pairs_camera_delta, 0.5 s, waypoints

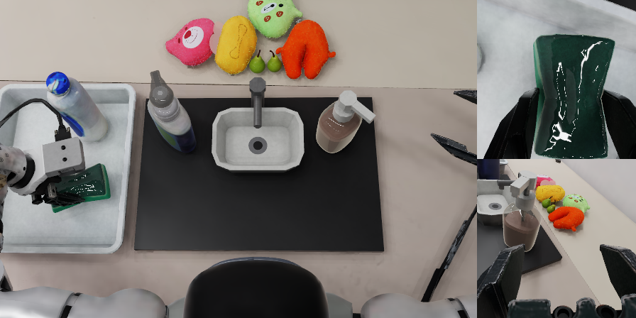R 296 -60 730, -76 -42 50, 47 -88 -2, 63. L -261 41 837, 46 21 86, 27 89 -36, 45. Camera 849, -4 -33 -94

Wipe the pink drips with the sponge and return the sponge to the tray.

R: position x=+0 y=+0 z=+0 | L: position x=-8 y=+11 z=+33 rotation rx=+0.5 ry=-1.5 rz=-1.1 grip=-19
